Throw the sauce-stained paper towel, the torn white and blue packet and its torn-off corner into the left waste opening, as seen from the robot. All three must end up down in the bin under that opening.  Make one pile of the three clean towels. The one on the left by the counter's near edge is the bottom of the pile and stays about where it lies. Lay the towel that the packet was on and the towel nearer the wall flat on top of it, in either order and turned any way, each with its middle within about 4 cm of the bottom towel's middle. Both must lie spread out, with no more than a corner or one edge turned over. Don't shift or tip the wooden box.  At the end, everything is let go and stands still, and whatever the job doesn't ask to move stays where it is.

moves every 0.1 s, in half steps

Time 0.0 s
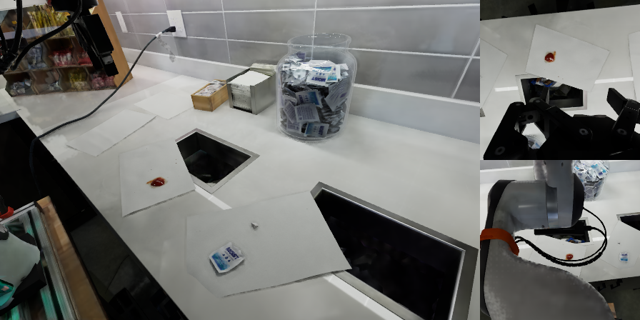C538 R430536373501600500433501574088e344453289

R494524513500504500495
R491548526500508500495
R484572541500512500488
R482586551502514501492
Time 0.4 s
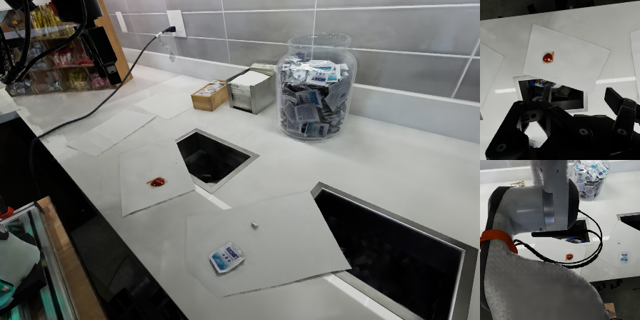C538 R429542375501600499435502576080e346452291

R479590554502516501492
R484566541502512501500
R484564541502514501491
R485564546504514501491
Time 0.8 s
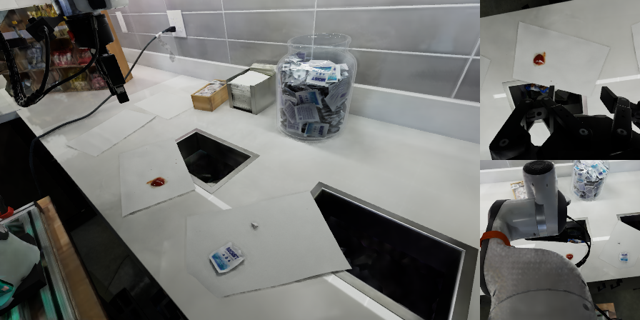C538 R426553381501600498439502579069e350450296

R482574551504516501494
R484560541504512501500
R484566543504514501492
R485568546504514501491
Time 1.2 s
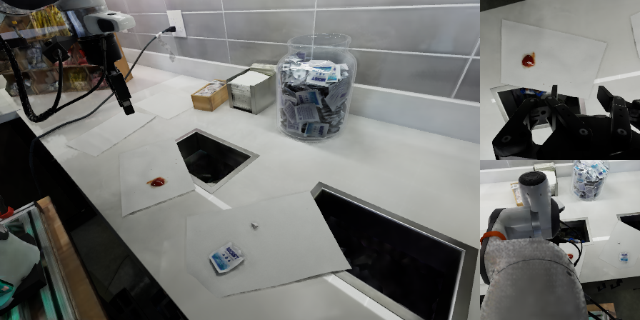C538 R425561386501600499442502581064e354449301

R482578551504516501493
R484562541501514502500
R484566543501514502491
R483570547501516502491
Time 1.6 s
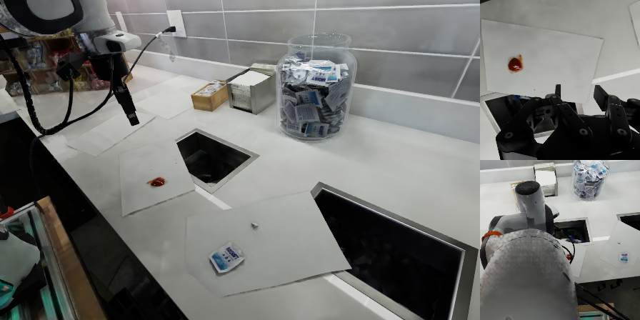C538 R422573391501600498447502585052e360448309

R483578553504516501494
R486562544504512501500
R486562544501512502492
R489558540502512501493
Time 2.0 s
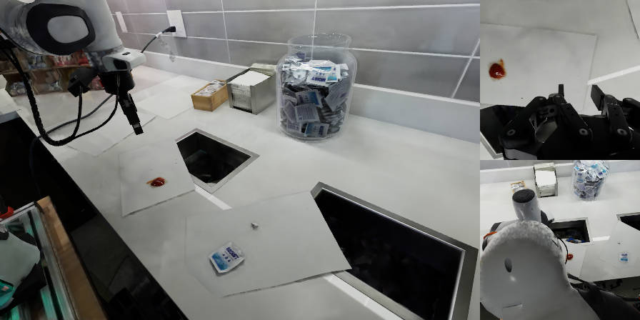C538 R420583397500600499452501588044e366449317

R491554541502512501494
R493548542502512501500
R496540536500510500500
R502526530501506498500
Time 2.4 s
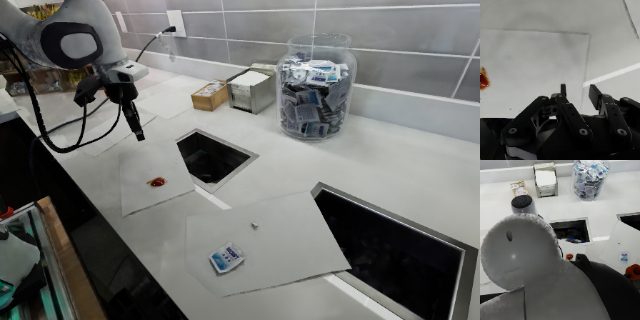C538 R417590400499600500456500590041e371450322

R503520528501506498500
R503516526
R504516524
R502516523
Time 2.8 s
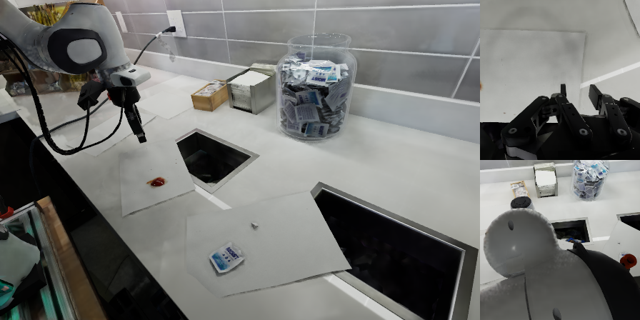C538 R417593402499600500458500591041e373450325

R502518523501504498500
R502518523
R502514521
R505508518
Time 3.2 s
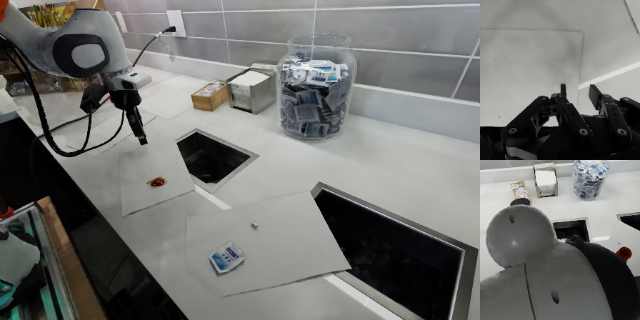C538 R416595403499600500458500591041e375451327

R506504516
R506500514
R506498514
R505498512
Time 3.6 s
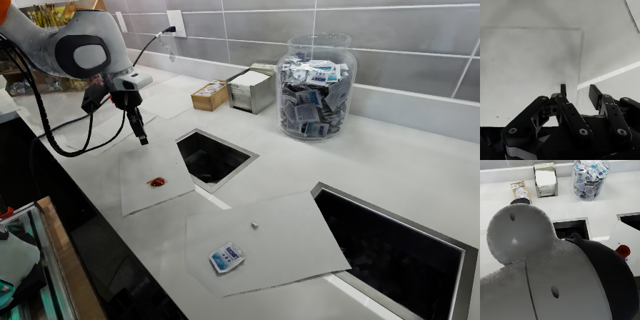C538 R417596404499600500459500591041e376451328

R504498509
R502500507
hold
hold
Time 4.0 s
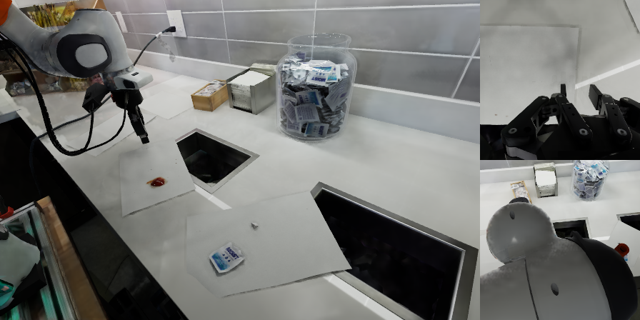C538 R417595405500600500459500591041e376452328

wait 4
R502502494
R501506490
R502510484
R503514480
R503518480
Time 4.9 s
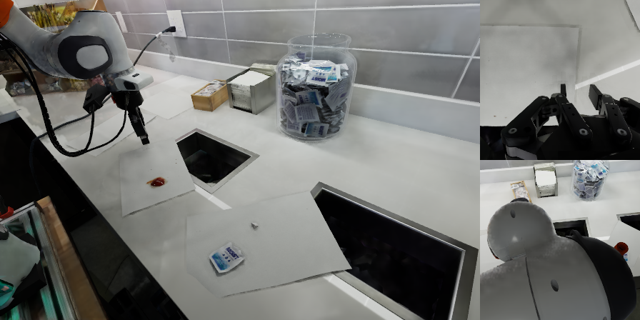C538 R417596405500600500459500591041e377452329

R505520481
R505518483
R504516485
R504516485
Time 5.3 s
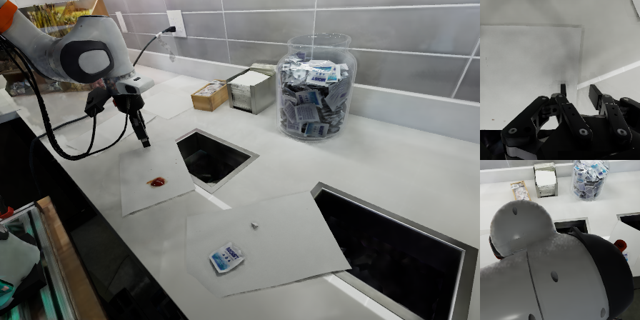C538 R417599405499600500459500591041e378452330

R504516485
R504516485
R504516485
R504516485
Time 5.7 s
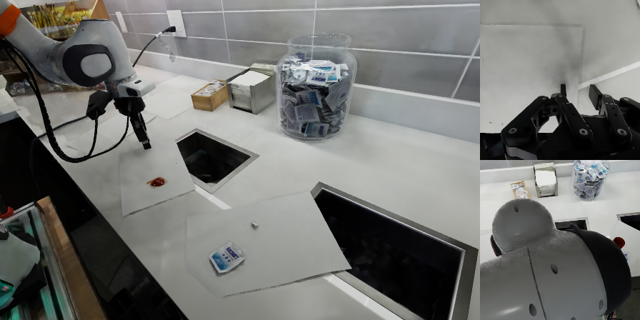C538 R417601405499600500459500591041e379453331

R504516485
R504516485
R504518485
R500500500
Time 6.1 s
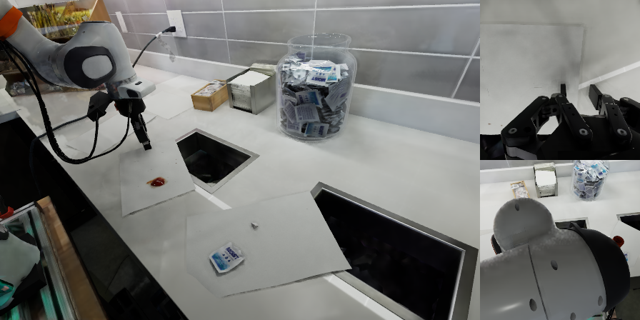C538 R417601405500600500459500591041e380453332

hold
hold
hold
R500502500500500500460
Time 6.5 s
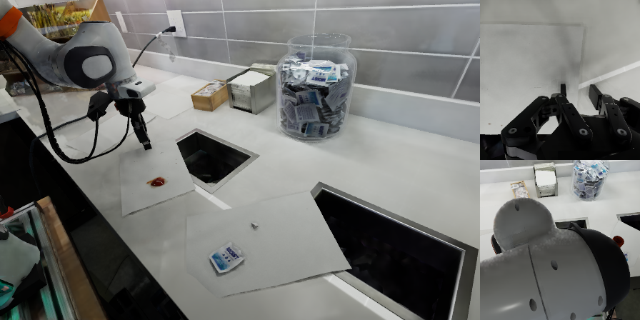C538 R417601405500600500459500591040e380453332

R500502500500500500460
R501482498500500500462
R499462496500500500472
R500426485498500501481
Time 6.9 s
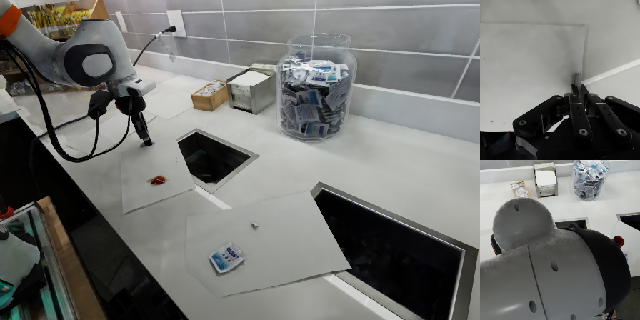C538 R418600406501600501459499591009e379453331

R501390475498500501491
R499400475498500501491
R496424478499498502491
R490458476
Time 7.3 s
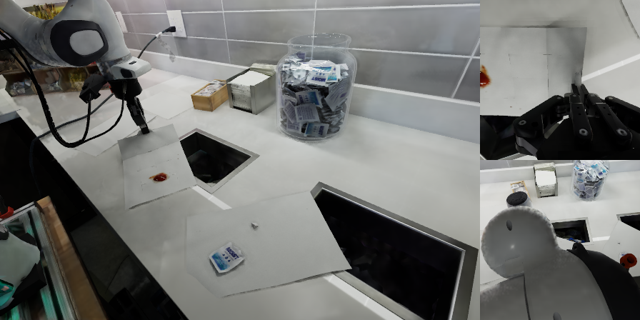C538 R420588406503600501460500592008e373450325

R485482477498498506491
R484494477496498507491
R484494477496498507491
R488492482
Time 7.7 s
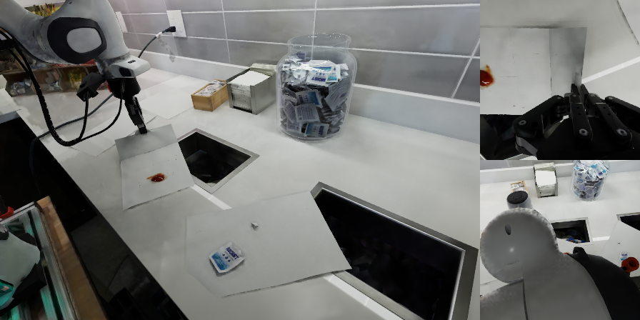C538 R419588404500600500460501591008e372450323

R493490488
R498492491
R499496496
R501498498
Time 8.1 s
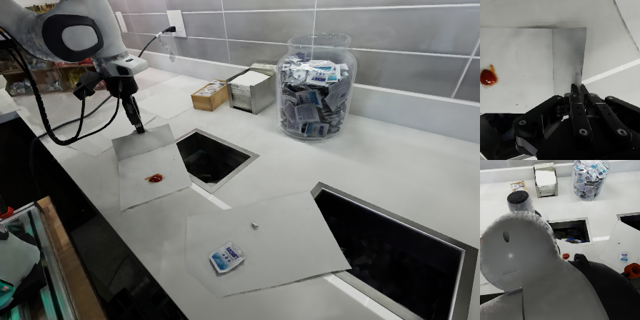C538 R418586403500600499459500591008e370450322

hold
hold
R501502502
R503502503
R503502503
R503502503
R501502502
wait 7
R511484499500490500491
R519464497500480500491
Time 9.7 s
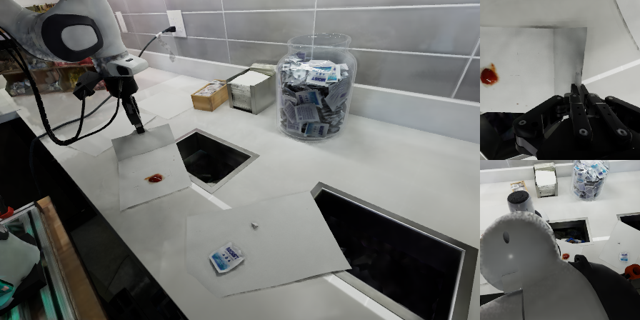C538 R418586403500600499457501590008e370449321

R531432492500466500491
R541406486502456501491
R547386482502450499491
R546378477502446499491
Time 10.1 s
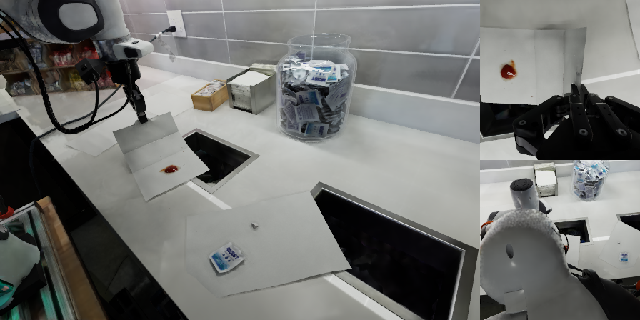C538 R424575401500600499439501579008e367449317

R544378477502446499491
R541380478502446501491
R541384478502446501491
R543386479500444500491
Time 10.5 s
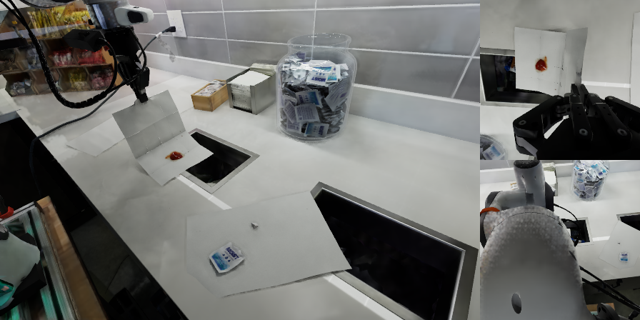C538 R431558399500600500420500560008e363448311

R545388481500444500491
R547390482501444498491
R549396480501444498491
R552402477499444498491
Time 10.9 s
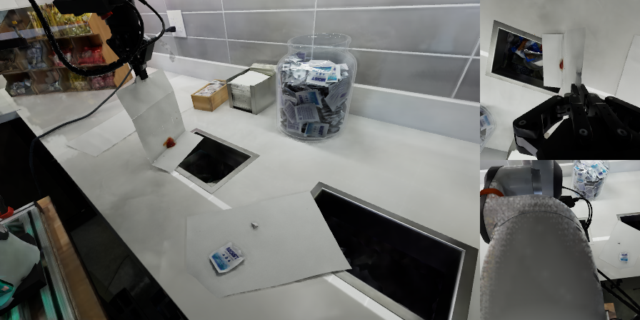C538 R437543396498600501406498535008e362448308

R556412476499444498491
R561420475497444495491
R565430474497444495491
R567440475497444495491
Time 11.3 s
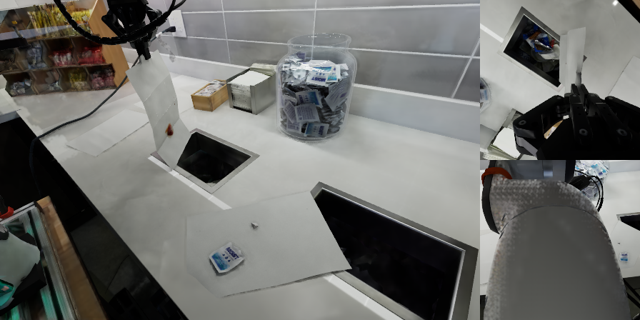C538 R445531392499600502400498508008e363448307

R573452476497442497491
R577464478495442496491
R582476479495444496491
R584484480495444496491
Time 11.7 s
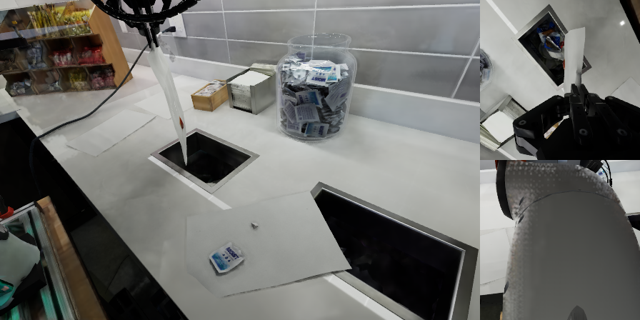C538 R453526389499600502401499483008e365448307

R571520484495454496491
R559552487495462496491
R548572492495472496491
R537588500498482493491
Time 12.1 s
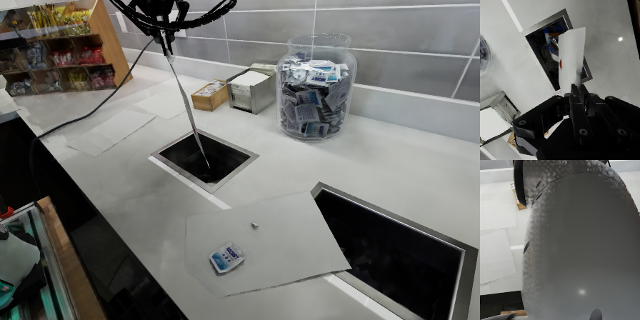C538 R461532386497600500407497462008e370448311

R528598504498488493491
R518604503500494492491
R514580502500496492491
R513580499500496492491
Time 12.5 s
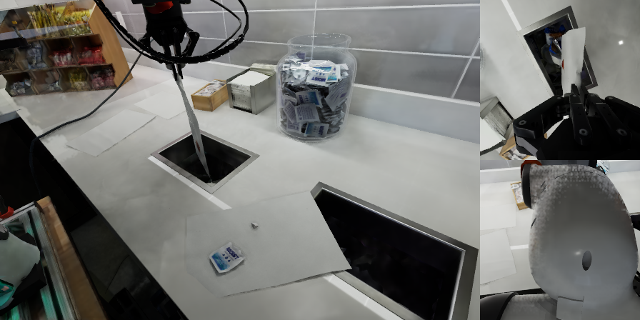C538 R463545386496600499408496460008e374449314

R511582499500496492491
R511592499502498492491
R510576501502498492491
R510580501502498492491
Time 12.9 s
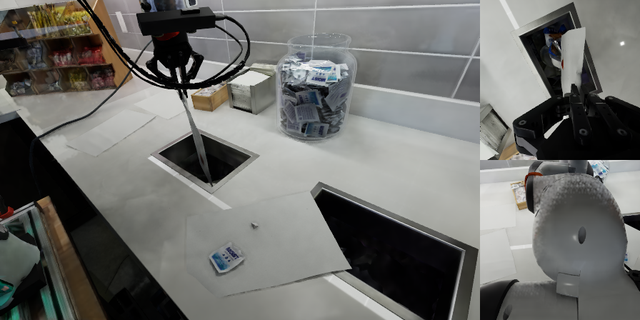C538 R463557386496600499408496460008e377450317

R510582503502498492491
R509592505502498492491
R509576505502498492491
R509578505502496492491
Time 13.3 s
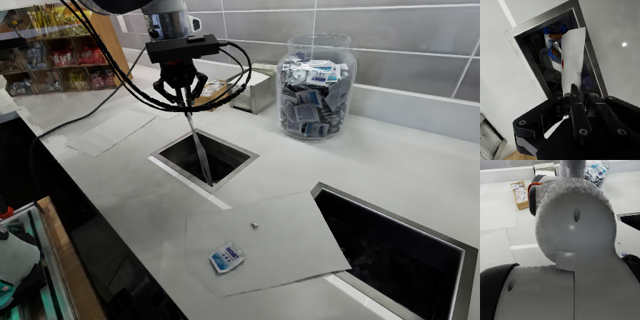C538 R463569385497600498408497460008e380451320

R509572505504496493491
R507568506504498495491
R505562505504498495491
R507554506504498495491
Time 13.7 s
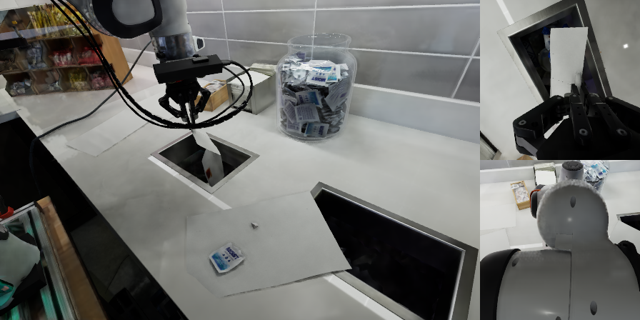C538 R463578385498600498409497459008e383452324

R506536508505498495491
R504530507505498495491
R504526507505500495491
R504524507505500495491
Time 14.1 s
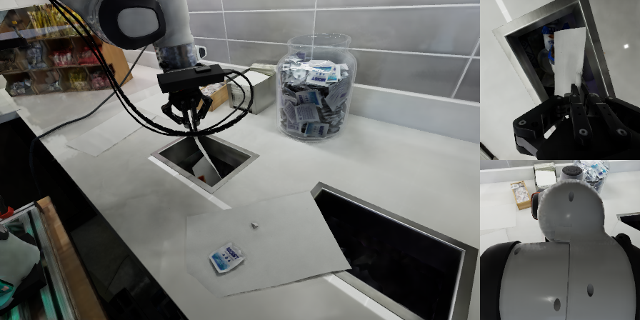C538 R463582385497600498409497459008e385453326

R505524505505500495491
R505526505506498493491
R505526505504498493491
R505522505504498495491
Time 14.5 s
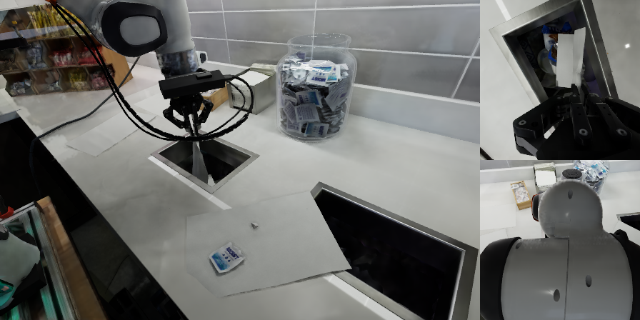C538 R463585385498600498409497459008e386453327

R505516505504498495491
R504510507505498495491
R504506507505498495491
R504504507505500495491
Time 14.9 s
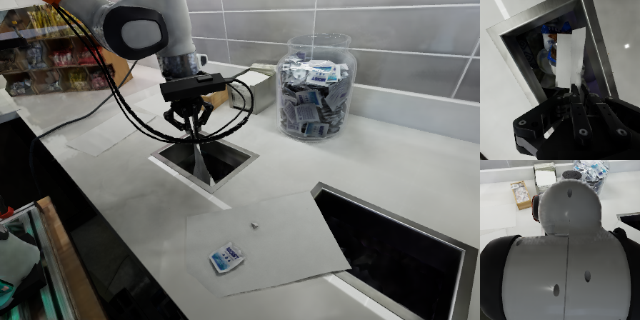C538 R463587385497600498409497459008e387454328

R504504507504500495491
R503504505504500495491
R501504502
hold
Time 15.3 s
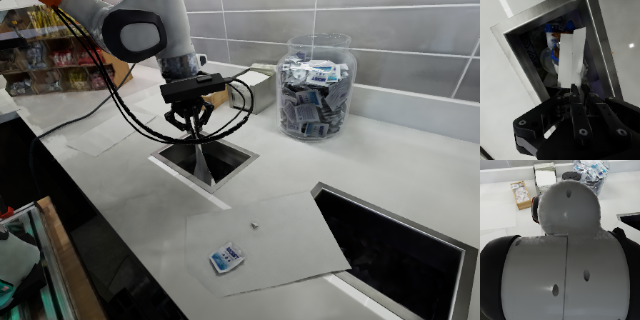C538 R464587386500600500409500459008e387454328

hold
hold
hold
hold
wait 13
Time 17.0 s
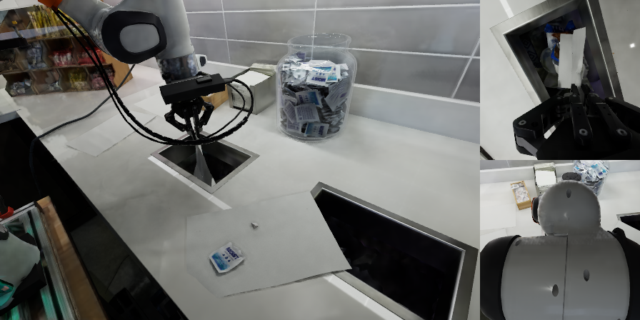C538 R464587386500600500409500459008e387454328

R498496499500500500531
R498496499500500500531
R498492499500500500530
R498490499500500500521
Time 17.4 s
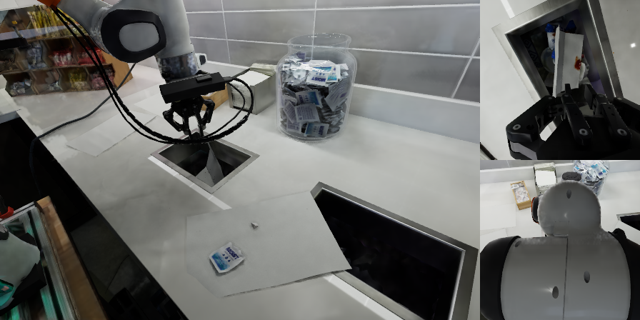C538 R464586386501600500409501459032e387454327

R503492476499510502515
R509496453499518502505
R515500423498530501507
R518502405498538501500
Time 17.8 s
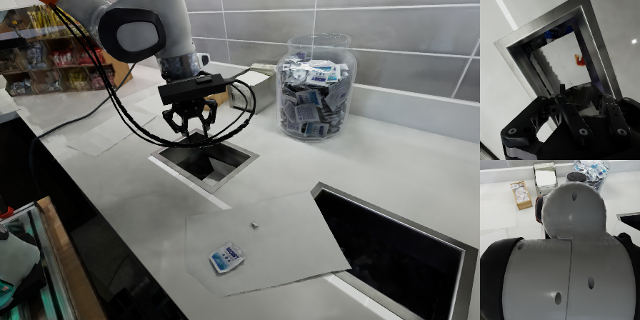C538 R467586381500600501406501467044e386453326

R515502409498536501500
R515500409498538501500
R515500409500540500500
R515500417498536499500
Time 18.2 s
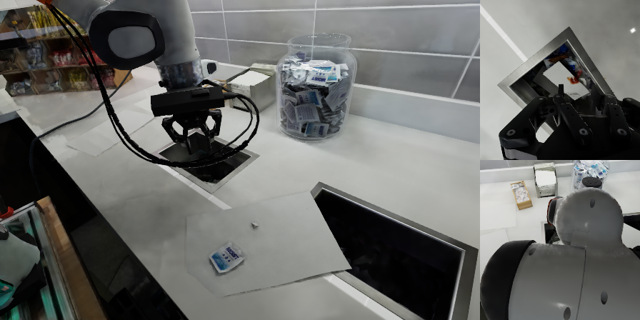C538 R470586368499600500401499485047e386452322

R516500411498538499509
R519502410499540498509
R517502415499536498506
R518502412499538498504
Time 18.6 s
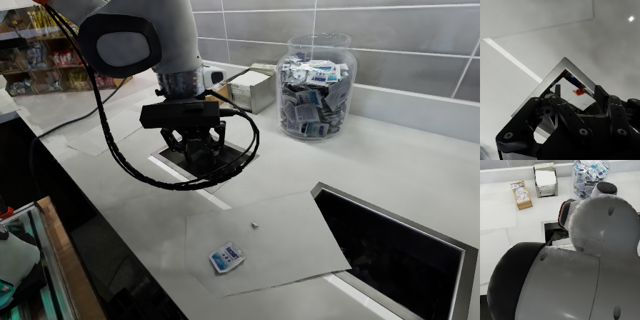C538 R473586355499600501400499504056e385451318

R519502408499538498500
R519502416499536498500
R520502412499538498500
R522504411499540498500
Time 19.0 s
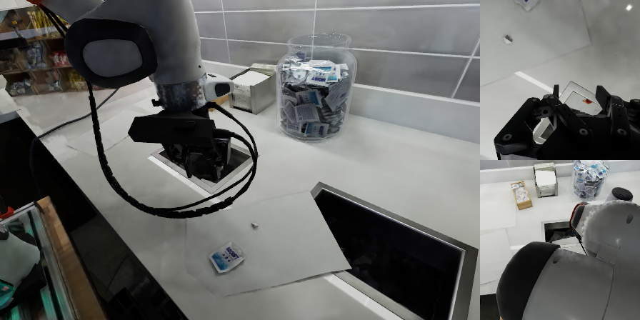C538 R476587344499600501402499520060e385451316

R520504418497536497500
R521508415497536497506
R522510411499538498506
R521512417498536499505
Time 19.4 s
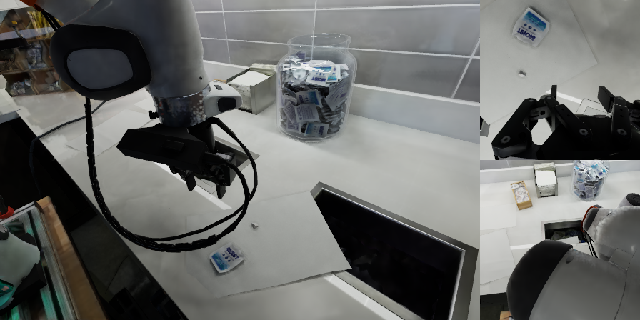C538 R479587331499600501408499539066e386451313

R524518413498538499500
R526524412498540499500
R527526418496538499500
R528530421496536499500
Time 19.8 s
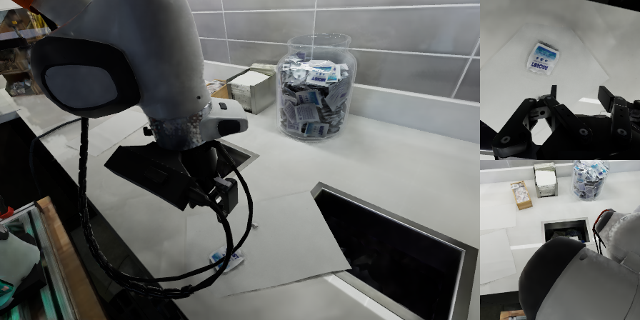C538 R481588318500600502417499555066e387452312

R528530429496532501500
R530528438496528501500
R529524446496524501500
R529522454496520501500
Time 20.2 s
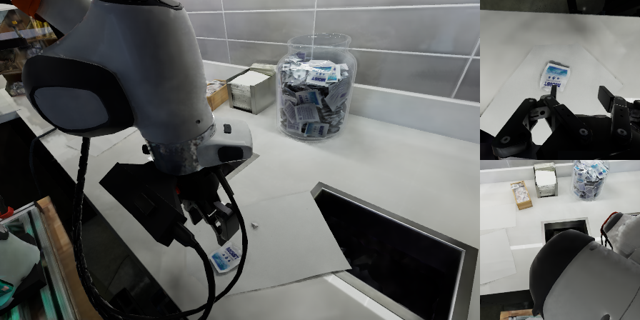C538 R482590311500600502424498565066e390452312

R526518466496514501500
R525516470494512500500
R524516471494512498500
R523516471496512499500
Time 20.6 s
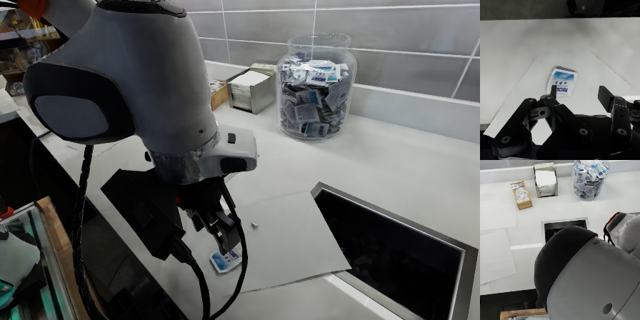C538 R484592307500600502428499570066e392453312

R521516470496512501500
R521516468496510501500
R521514468496510501500
R521514475496508501500
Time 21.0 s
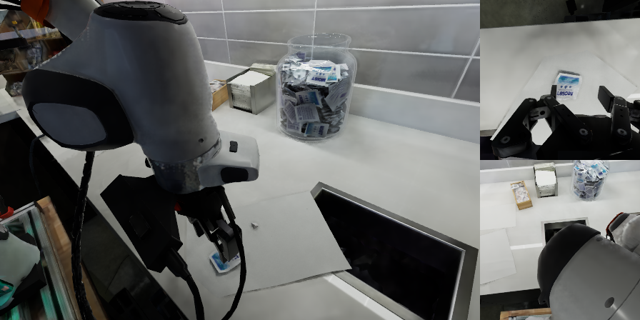C538 R484592305500600502431499572066e393453312

R518512480496506501500
R516512486496504501500
R516510488
R516510488
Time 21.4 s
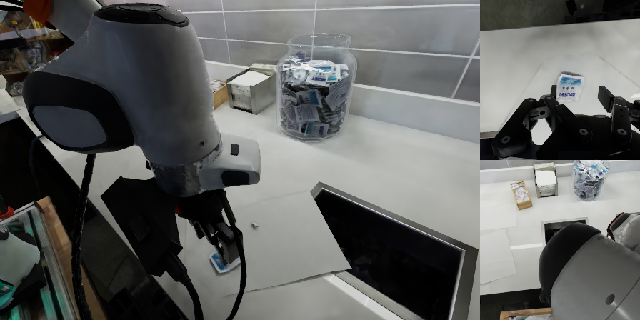C538 R485593304500600502432499573066e394454313

R516510488
R513510489
R510508492
R507504498
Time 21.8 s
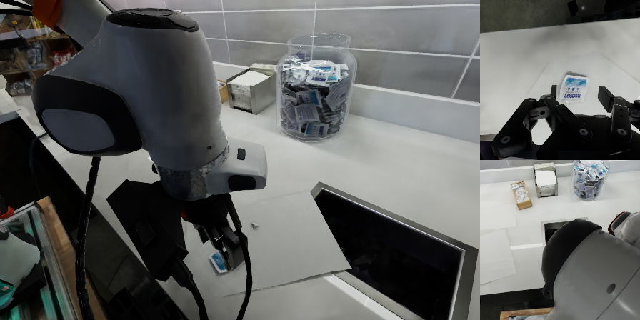C538 R487594302499600500432500574066e396455313

hold
hold
hold
R498498501
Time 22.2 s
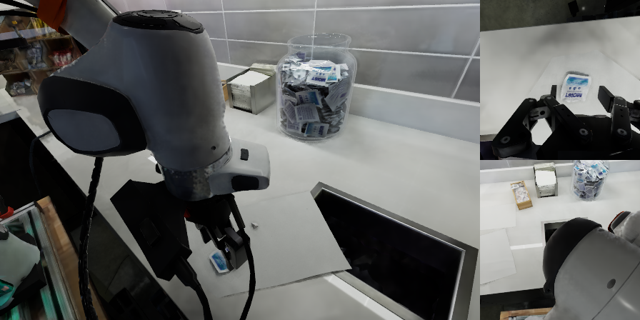C538 R487594302499600500433500574066e397455314

R496498499
R496498499
R496498501
R498498501
R498498501
R498498501
R496498501
R496498501
R496498501
R496498501
R496498501
R496498501
R498512506
R502526509501498498500
R504534509
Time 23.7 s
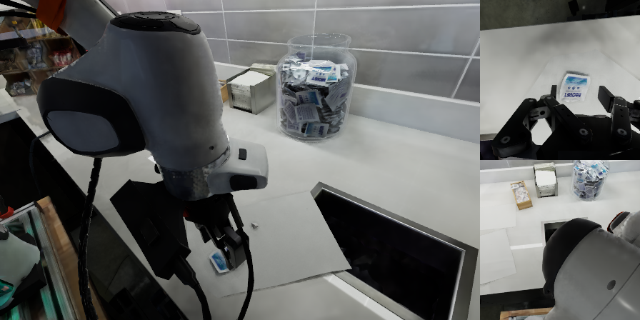C538 R487594303500600500432500574066e396455314

R504542507
R506542502
R507540498
R507536496
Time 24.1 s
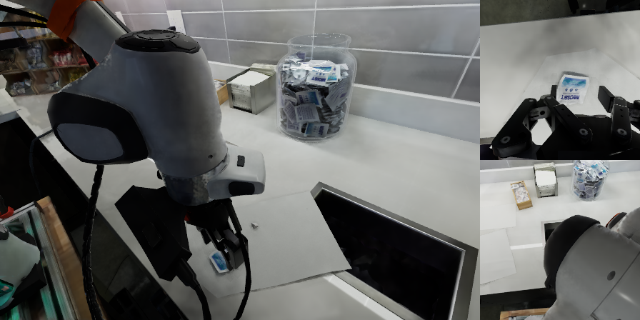C538 R487599305501600500433500574066e399456315

R507534496
R507530496
R509526496
R509522496499496502460
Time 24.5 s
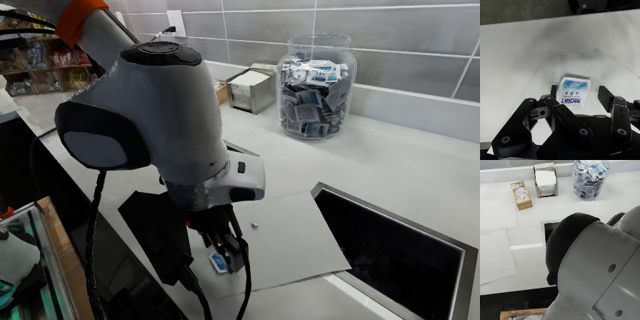C538 R486601305501600500433500574065e400457316

R509518496499496502460
R509516496499498502460
R510514494499498502460
R510514494499498502460
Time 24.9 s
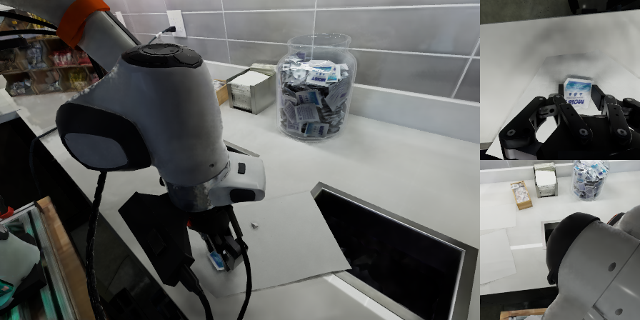C538 R487601305501600500432500573045e400457316

R509514496499498502460
R504520495499498504460
R497526497499498504466
R490532499498498506473
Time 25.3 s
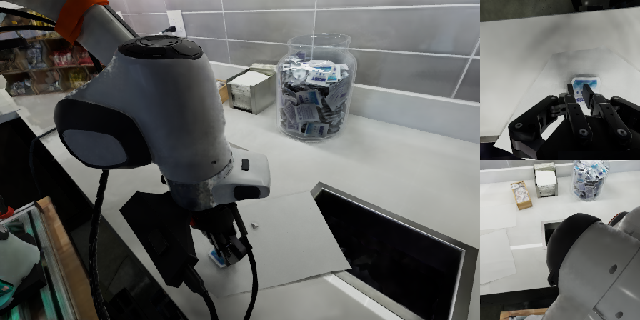C538 R489599304503600501432501573016e400457315

R491530504498498506479
R490530497498500506488
R490530497496500505500
R491530495496500505500
